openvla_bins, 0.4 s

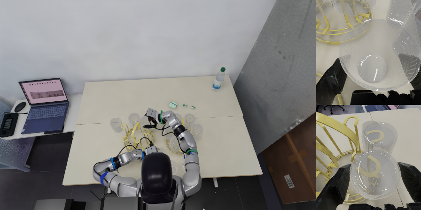R -77 98 1092, -83 21 51, 11 -84 53, 70. L 10 308 1078, 82 17 54, 20 81 -56, 76. Camera 1128, -3 -55 -83

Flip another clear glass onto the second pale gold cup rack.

127 128 128 128 128 127 255 124 107 92 131 135 123 179
